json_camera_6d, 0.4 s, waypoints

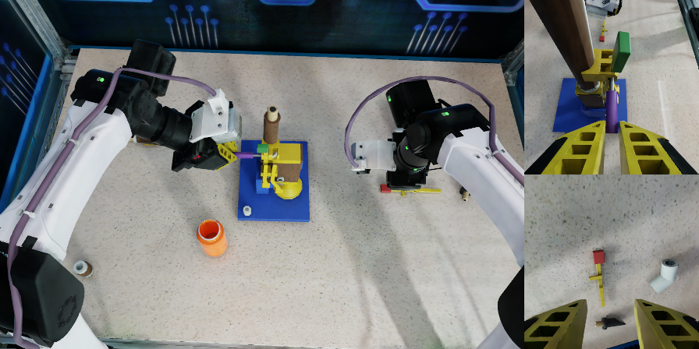R 266 -11 792, 9 21 97, 6 -98 20, 38. L -54 -35 681, 75 30 59, -1 90 -44, 9. Camera 826, 1 -43 -90
{"right": {"position": [0.266, -0.011, 0.792], "rotation": [-0.994, -0.039, 0.104, 0.059, -0.978, 0.202], "gripper": 0.038}, "left": {"position": [-0.054, -0.035, 0.681], "rotation": [0.663, -0.323, -0.675, -0.009, 0.898, -0.439], "gripper": 0.009}}

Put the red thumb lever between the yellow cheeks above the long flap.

{"right": {"position": [0.271, 0.001, 0.828], "rotation": [-0.999, -0.015, 0.051, 0.035, -0.909, 0.416], "gripper": 0.038}, "left": {"position": [-0.054, -0.035, 0.681], "rotation": [0.663, -0.322, -0.676, -0.009, 0.899, -0.438], "gripper": 0.000}}
